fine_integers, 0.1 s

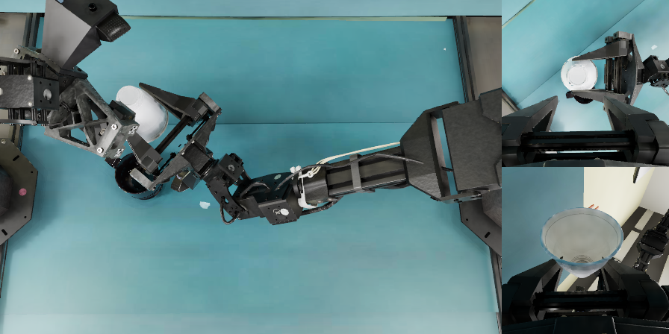R 89 158 225, 58 74 33, -79 62 0, 48. L 63 174 269, 32 -25 -91, -61 -79 0, 64. Camera -160 1 783, 27 -1 -96, 0 -100 1
8915,15784,22457,-5580,11421,7822,4839,6305,17447,26922,27918,-9456,5915,6420

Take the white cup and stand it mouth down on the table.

8721,15834,22582,-5566,11396,7874,4550,6530,17511,27013,27884,-9527,6059,6420
